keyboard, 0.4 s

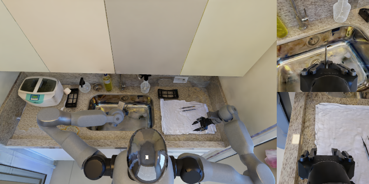R 443 1123 427, -44 90 2, 0 -2 100, 45. L -77 1114 568, 14 81 58, 94 7 -33, 8. Camera 1183, 2 83 55, 100 -2 0

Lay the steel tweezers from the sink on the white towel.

R> d9 s19 k1 L> d47 w6 e7 x8
